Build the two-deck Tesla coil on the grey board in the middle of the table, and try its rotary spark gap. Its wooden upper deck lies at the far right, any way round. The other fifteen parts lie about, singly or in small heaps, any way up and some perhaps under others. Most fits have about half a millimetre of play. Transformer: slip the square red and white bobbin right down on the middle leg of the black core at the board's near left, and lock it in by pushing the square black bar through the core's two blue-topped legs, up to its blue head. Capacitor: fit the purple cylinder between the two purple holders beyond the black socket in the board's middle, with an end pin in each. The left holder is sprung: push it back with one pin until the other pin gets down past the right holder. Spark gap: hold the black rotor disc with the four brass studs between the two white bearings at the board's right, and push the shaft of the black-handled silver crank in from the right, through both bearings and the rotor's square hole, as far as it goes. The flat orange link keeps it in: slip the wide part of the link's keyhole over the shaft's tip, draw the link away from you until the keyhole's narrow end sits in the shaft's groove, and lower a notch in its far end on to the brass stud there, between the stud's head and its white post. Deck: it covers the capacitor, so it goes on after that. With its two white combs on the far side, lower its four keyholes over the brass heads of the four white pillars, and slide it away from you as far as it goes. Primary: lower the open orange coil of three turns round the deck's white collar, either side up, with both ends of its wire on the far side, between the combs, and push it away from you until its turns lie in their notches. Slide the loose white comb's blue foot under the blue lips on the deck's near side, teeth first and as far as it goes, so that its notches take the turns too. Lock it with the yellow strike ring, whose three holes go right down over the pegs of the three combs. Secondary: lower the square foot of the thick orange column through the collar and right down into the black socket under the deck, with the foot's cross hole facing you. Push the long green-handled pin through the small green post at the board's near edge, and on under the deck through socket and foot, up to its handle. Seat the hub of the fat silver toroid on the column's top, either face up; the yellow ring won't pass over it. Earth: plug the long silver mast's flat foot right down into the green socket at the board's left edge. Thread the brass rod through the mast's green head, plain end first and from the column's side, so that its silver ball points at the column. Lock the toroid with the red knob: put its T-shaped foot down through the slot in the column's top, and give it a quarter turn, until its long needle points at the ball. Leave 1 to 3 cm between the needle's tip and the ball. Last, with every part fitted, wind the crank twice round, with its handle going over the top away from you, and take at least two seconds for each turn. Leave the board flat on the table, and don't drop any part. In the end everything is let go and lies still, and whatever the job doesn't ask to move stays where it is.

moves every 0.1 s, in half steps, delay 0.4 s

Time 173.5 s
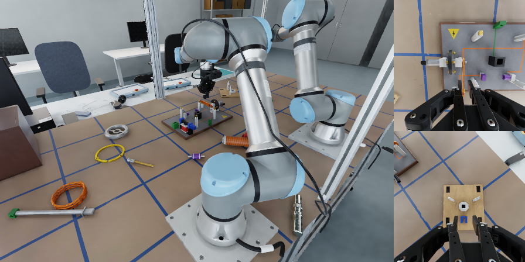C533 R576606613474597500496499600035 L513620531500600500424500435017

hold
hold
hold
L497498495
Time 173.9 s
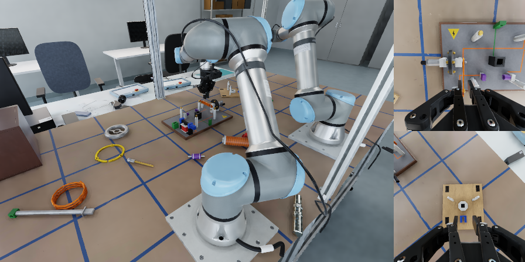C533 R576607614474597500497500600035 L513620531500600500424500435017

L487492481500496500500
L471484458500490500500
L451472432502482500500
L433462400502474500500
L421458368502466500500
L412458336502460500500
L412460305502454500500
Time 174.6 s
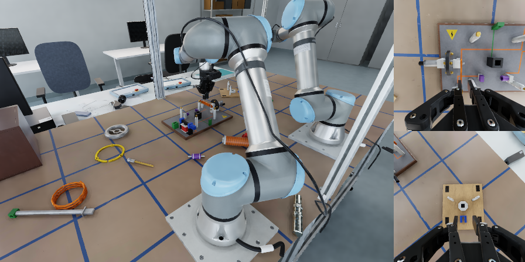C533 R576607614474597500497500600035 L511620527500600499426500433017

L416468279502450500500
L427478255500446500500
L448486307500458500500
L460496295500456500500
